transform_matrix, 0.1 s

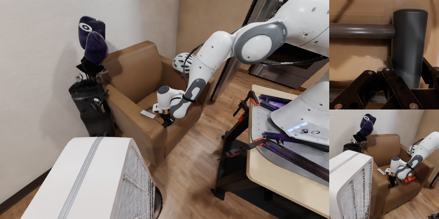R 601 109 -202, -7 -5 -100, -95 30 6, 41. Camera 390 549 534, 31 -57 -76, -88 -47 0
matrix: -0.299 -0.952 -0.073 0.601 -0.952 0.302 -0.045 0.109 0.065 0.056 -0.996 -0.202; gripper: 0.041

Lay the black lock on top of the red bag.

matrix: -0.298 -0.951 -0.080 0.600 -0.952 0.303 -0.049 0.106 0.071 0.062 -0.996 -0.165; gripper: 0.001
